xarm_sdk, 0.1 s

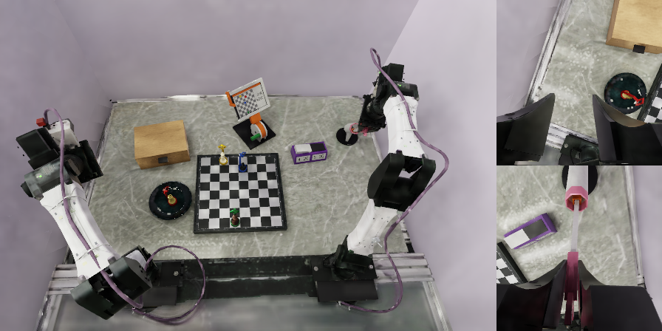R 416 -406 211, 44 -12 -89, -32 -95 -2, 14. L 232 442 266, 65 25 -72, 35 -94 0, 52. Camera -173 22 953, 52 -4 -86, -4 -100 2
right.set_servo_cartesian([415.7, -405.8, 211.2, -178.5, -26.9, -19.1])
right.set_gripper_position(138)
left.set_servo_cartesian([231.8, 442.1, 266.3, -179.8, -44.3, 20.4])
left.set_gripper_position(516)

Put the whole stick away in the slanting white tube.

right.set_servo_cartesian([428.2, -409.4, 199.3, -178.5, -29.1, -18.6])
right.set_gripper_position(0)
left.set_servo_cartesian([231.8, 442.0, 266.3, -179.9, -44.4, 20.4])
left.set_gripper_position(515)
